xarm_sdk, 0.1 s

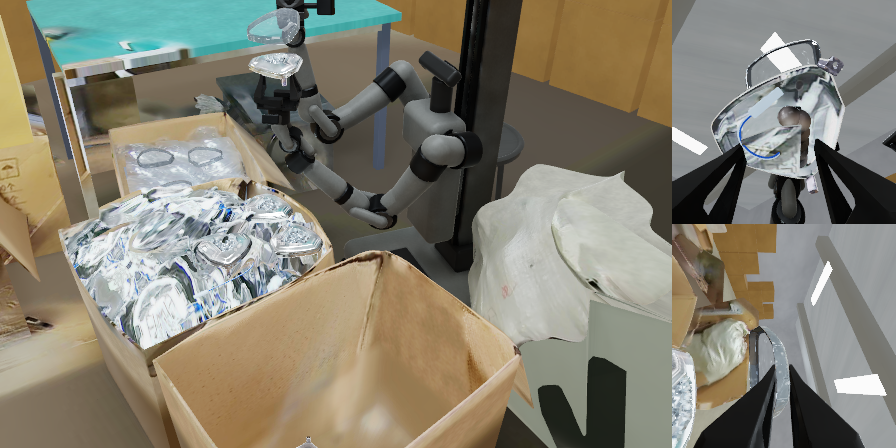R 413 -5 1057, 31 94 18, -4 -17 98, 13. L 450 -9 912, 0 0 100, -89 45 0, 67. Camera 838 1499 1514, -28 -78 -56, -94 34 0
right.set_servo_cartesian([412.6, -5.1, 1057.4, 79.6, -0.7, 162.0])
right.set_gripper_position(120)
left.set_servo_cartesian([449.5, -9.5, 912.0, -0.3, 0.0, 63.3])
left.set_gripper_position(632)

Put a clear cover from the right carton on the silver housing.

right.set_servo_cartesian([403.9, -24.5, 1031.1, 79.5, 1.4, 156.6])
right.set_gripper_position(0)
left.set_servo_cartesian([449.5, -9.5, 912.1, -0.3, 0.0, 63.3])
left.set_gripper_position(252)
